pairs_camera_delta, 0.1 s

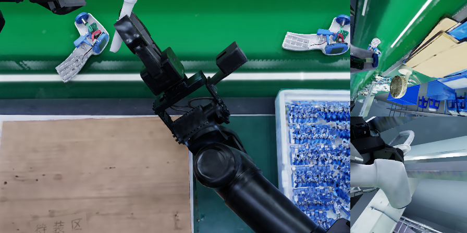R -78 -149 715, -59 -75 -30, 2 -38 93, 40. L -117 -228 682, 74 -21 64, 35 -68 -64, 106. Camera 841, 1 -33 -94

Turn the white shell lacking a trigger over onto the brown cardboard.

R: position x=+2 y=+0 z=+1 rotation rx=+0.2 ry=+0.4 rz=-0.2 grip=-19 | L: position x=+0 y=+0 z=+0 grip=+1
